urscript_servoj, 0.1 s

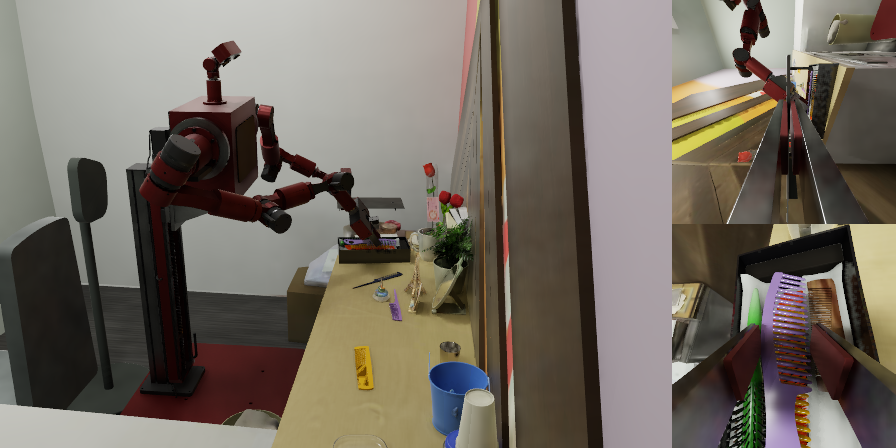R joints 146 -135 -105 -28 -25 60 45, 493 236 68, 55 25 -80, 13 -97 -21, 40. L joints -82 -43 97 -67 41 -95 28, 362 503 138, 14 -99 -1, -1 1 -100, 2. Camera 564 -1837 882, -10 93 -34, 99 10 0
servoj([2.5447, -2.3547, -1.8264, -0.4888, -0.4310, 1.0387, 0.7871]) # right
rq_move(144) # right
servoj([-1.4271, -0.7504, 1.6871, -1.1626, 0.7109, -1.6661, 0.4944]) # left
rq_move(249) # left

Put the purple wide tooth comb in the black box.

servoj([2.5525, -2.3560, -1.8267, -0.4738, -0.4300, 1.0331, 0.7940]) # right
rq_move(185) # right
rq_move(255) # left
